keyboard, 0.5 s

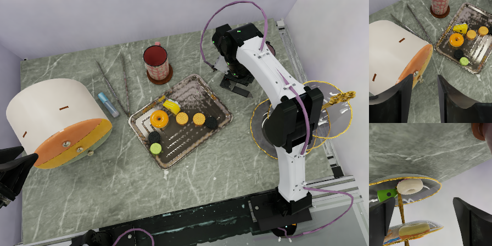R 247 662 317, 42 91 1, 47 -23 85, 81. L -306 386 42, 32 42 85, 93 0 -36, 34. Camera 761, 0 97 26, 100 0 0

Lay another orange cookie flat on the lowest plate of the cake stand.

R> a65 f5 s22 k3 q10 j6 x1
